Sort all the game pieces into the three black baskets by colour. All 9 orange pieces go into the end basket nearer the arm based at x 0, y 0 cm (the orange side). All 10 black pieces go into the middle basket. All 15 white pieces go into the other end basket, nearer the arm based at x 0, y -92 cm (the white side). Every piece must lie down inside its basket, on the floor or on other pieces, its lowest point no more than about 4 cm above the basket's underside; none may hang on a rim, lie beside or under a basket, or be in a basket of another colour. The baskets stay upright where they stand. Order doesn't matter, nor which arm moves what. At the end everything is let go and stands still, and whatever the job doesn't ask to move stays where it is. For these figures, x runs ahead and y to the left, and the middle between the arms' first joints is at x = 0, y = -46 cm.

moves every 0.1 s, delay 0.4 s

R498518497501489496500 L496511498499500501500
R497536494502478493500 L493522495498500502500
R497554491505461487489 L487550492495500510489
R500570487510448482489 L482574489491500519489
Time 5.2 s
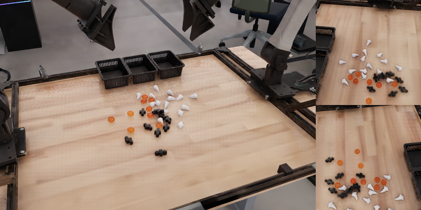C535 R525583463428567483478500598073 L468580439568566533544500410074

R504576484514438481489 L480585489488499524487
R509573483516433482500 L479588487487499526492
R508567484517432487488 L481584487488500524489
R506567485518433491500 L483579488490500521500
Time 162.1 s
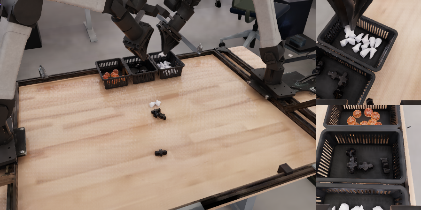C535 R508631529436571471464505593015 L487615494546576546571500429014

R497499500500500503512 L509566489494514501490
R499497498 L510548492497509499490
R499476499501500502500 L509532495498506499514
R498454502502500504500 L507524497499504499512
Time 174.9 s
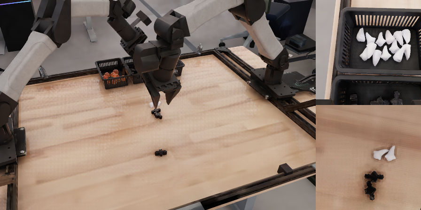C535 R505629434479591534587502550043 L480631520554581521537499407027

L462488446508476497506
L462492448507475497500
L458494447506474497505
L456493446505474497500
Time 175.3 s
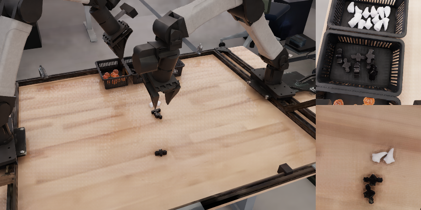C535 R505630435479591536587501549043 L464620498547585523548497412032

L459493450505477497500
L462495453504481498500
L472497467503486498500
L479499476502489499500
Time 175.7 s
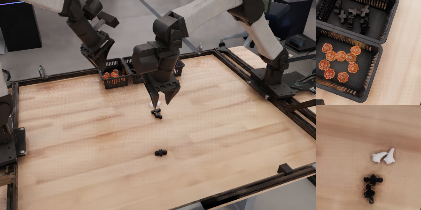C535 R505630435479591536587501549043 L449621476539586532565499424037

L488501486501493500500
L492503491500495500500
L494503493500497501500
L495503494500497501500
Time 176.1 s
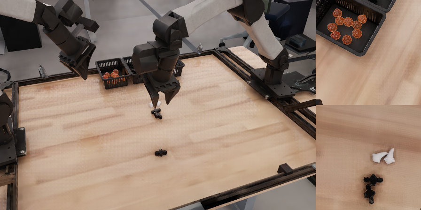C535 R505630435479591536587501549043 L438619461535584540576499435038

L495503495
L495503494
L496502496
L498500498
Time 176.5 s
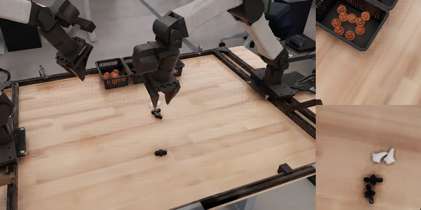C535 R505630435479591536587501549043 L437619460534584542578500437038

hold
hold
hold
hold
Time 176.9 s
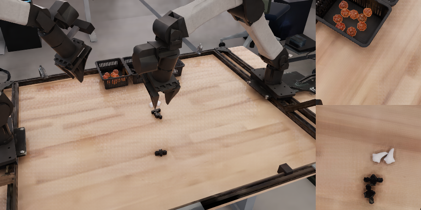C535 R505630435479591536587501549043 L436620458533584542579500439038

R497497505499499500500
R495495511499497501500
R493498514498496502500
R492501517498496502500
R496515515498496501500
R497524510498495501500
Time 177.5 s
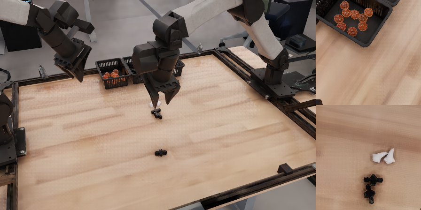C535 R505630436479591535587501549043 L436620458532584543580500439038

R499525504498496501500
R499522499498497501500
R497516497498498501500
R499516498
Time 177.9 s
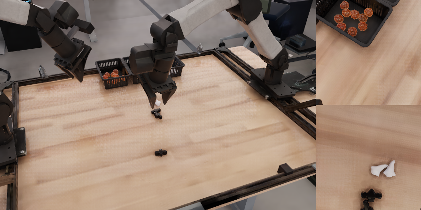C535 R503635441479591536586499551043 L436620458532584543580500439038

R503516499
R506516500500500498500
R507513500
R507511501
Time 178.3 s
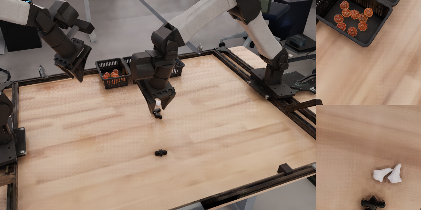C535 R501640442476591534585502553043 L436620458532584543580500439038

R507509501
R507509502
R507509502
R507509502
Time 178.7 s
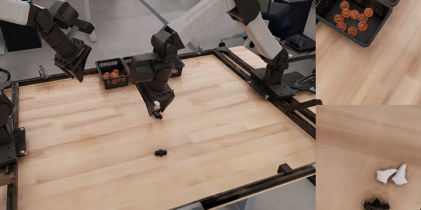C535 R501642441476591534585503553043 L436620458532584543580500439038

R507507501
R505505501
R502502500
hold
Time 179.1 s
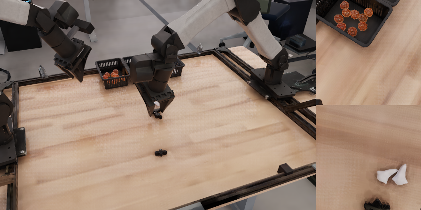C535 R501643441476591534585502553043 L436620458532584543580500439038

hold
hold
R500499499499500500460
R499499499499500500460
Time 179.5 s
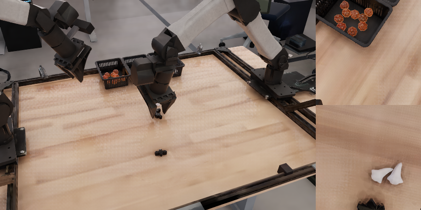C535 R503645442478591535585500553043 L436620458532584543580500439038

R499499499500500500470
R500499500500500500483
R500499500500500500483
R499499501500500500483
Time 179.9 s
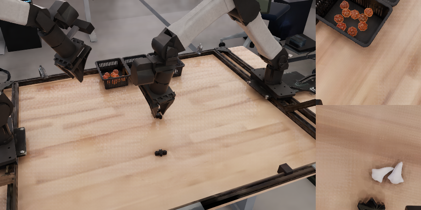C535 R503645442478591534585501553024 L436620458532584543580500439038

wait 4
R499478498499500502490
R499457496499500503490
R497437505500496504490
R494422516501493505490
R489430541502484506490
R483445564503476506490
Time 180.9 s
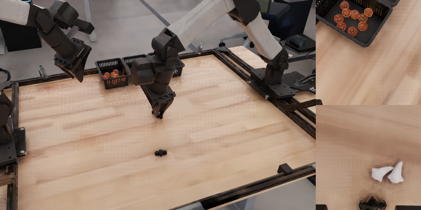C535 R503644442479592534585500553018 L436620458532584543580500439038

R478464583506467507490 L515498500500501499500
R475478589508460507490 L530496499501502499500
R471482583509453510490 L552499494499506500500
R465477576508448513490 L567499493498508501500
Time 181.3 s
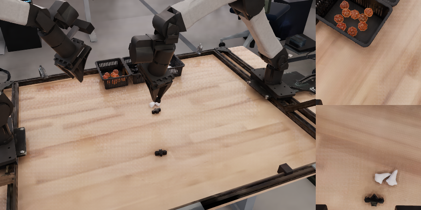C535 R500628446473591532580503560018 L436620458532584543580500439038

R458476575507447515490 L574501490497510503500
R453477576507448516490 L573503487496512505500
R457495568506453516490 L572505485496513505500
R459515560506458514490 L571506484495514506500
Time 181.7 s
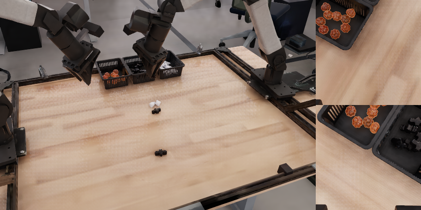C535 R496625477463589525558501581018 L445621454534586538574500433038

R473540534504468508490 L567511486495513506500
R486554513502478503490 L565515488496511506500
R491542497501485502490 L547522493497507505500
R492528494501490503490 L532528496497504505500
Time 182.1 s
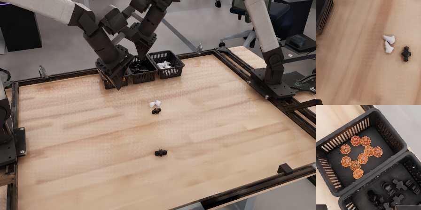C535 R486622505446583510522503598018 L471622449537588529561500420038

R491511497502494504514 L513523500498501504500
R492502498502497505512 L506514502498500503500
R495497498501498504512 L504505504
R498496497 L504501504
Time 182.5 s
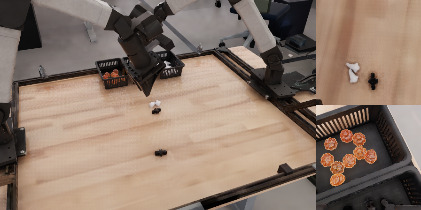C535 R483639512445584499502503600018 L492626445538590522550500413038

R499473498501498503500 L504502504
R498450499502498504500 L503503503
R506429498502500504500 L502503502
R511410498502502505500 L500504500
